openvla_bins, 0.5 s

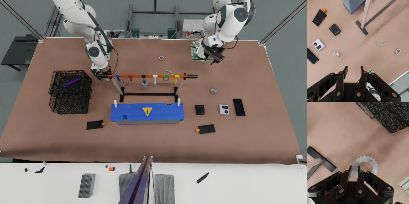R -375 -209 1108, 0 31 95, -67 -71 23, 24. L 412 -302 912, 0 32 95, -75 -63 20, 48. Camera 1050, 0 -31 -95

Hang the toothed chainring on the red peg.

151 127 110 106 100 107 1 128 128 128 128 128 128 141
